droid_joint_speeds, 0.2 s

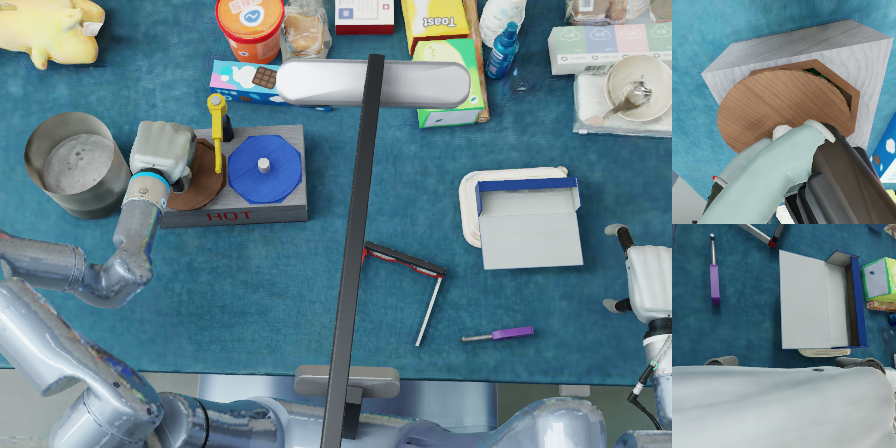R joints 3 -67 1 -94 -89 84 -6, 309 -383 141, 29 47 -84, 92 11 38, 97, tips -21 77 139, -27 160 136, -31 81 85, -49 78 81, -63 79 64. L joints -47 -65 -17 -119 16 66 56, 406 280 117, -2 -35 -94, 100 -3 0, 17, tips 15 100 114, 35 119 133, 29 80 71, 47 78 67, 63 84 55. Camera -44 -4 1356, 30 3 -95, 10 -99 0

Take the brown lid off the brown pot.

[0.00, 0.00, 0.00, 0.00, 0.00, 0.00, 0.00, 0.00, 0.000, 0.000, 0.000, 0.000, 0.000, 0.000, 0.000, 0.000, 0.000, 0.000, 0.000, 0.000, 0.000, 0.000, 0.000, 0.75, 0.50, 0.29, -0.54, 1.04, -0.16, -0.24, 1.00, 0.000, 0.000, 0.000, 0.000, 0.000, 0.000, 0.000, 0.000, 0.000, 0.000, 0.000, 0.000, 0.000, 0.000, 0.000]
